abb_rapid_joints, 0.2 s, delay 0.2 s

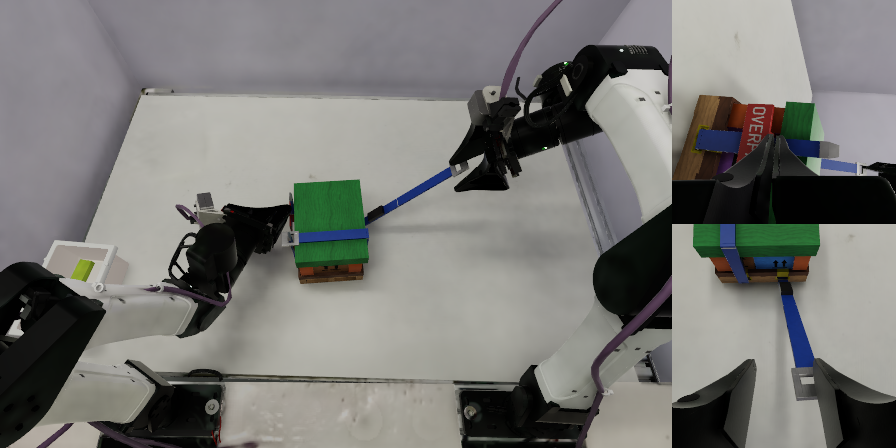R joints -2 112 107 -89 -55 -99, 359 -196 215, -3 83 -56, 100 8 6, 47. L joints -30 90 18 55 -12 -83, 344 117 105, 92 -28 -27, 20 -25 95, 0. Camera 9 3 706, 45 1 -89, 2 -100 -1
T_ROB_R: MoveAbsJ [-1.6,111.9,107.2,-89.4,-55.0,-99.3], vmax, fine, tool0;
T_ROB_R: g_MoveTo 46.8;
T_ROB_L: MoveAbsJ [-30.4,89.7,18.4,54.8,-12.2,-82.7], vmax, fine, tool0;
T_ROB_L: g_MoveTo 0.0;

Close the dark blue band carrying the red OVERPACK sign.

T_ROB_R: MoveAbsJ [-2.3,110.1,106.7,-89.3,-52.6,-99.5], vmax, fine, tool0;
T_ROB_R: g_MoveTo 48.1;
